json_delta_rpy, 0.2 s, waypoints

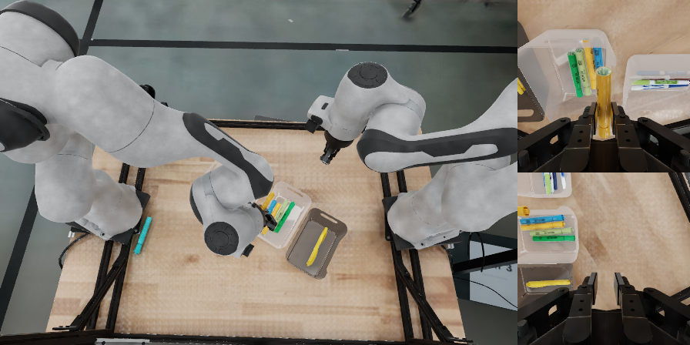R 119 -170 251, 0 0 -100, 85 -52 0, 21. L -14 16 148, 46 -25 -85, 50 86 2, 16. Camera -305 37 1043, 42 -1 -91, 2 -100 2

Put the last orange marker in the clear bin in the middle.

{"right": {"position": {"x": 0.0, "y": -0.2, "z": 0.1}, "rotation": {"roll": 0.0, "pitch": 0.1, "yaw": 0.0}}, "left": {"position": {"x": 5.1, "y": -43.2, "z": -64.0}, "rotation": {"roll": -0.3, "pitch": 2.0, "yaw": -2.4}, "grip": 0.00}}
